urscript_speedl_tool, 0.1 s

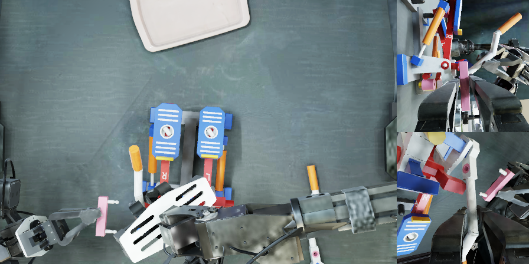R -81 706 -89, -47 88 4, -77 -38 -51, 11. L -160 747 -111, 90 1 43, 2 -100 0, 11. Camera 871, 2 100 3, 100 -2 0

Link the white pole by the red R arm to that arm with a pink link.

speedl(in_tool([0.026, 0.016, -0.016, 0.14, -0.34, -0.16]), a=5) # right
rq_move(255) # right
speedl(in_tool([0.000, 0.000, 0.000, 0.00, 0.00, 0.00]), a=5) # left
rq_move(255) # left
